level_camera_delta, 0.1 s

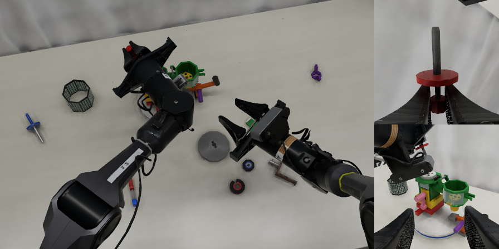R 98 801 398, -73 16 66, 67 0 74, 47. L -123 770 536, -49 26 83, -74 39 -55, 14. Camera 986, 0 91 42, 100 0 0

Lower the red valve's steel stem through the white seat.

R500500500500500500501 L535494492490519539486
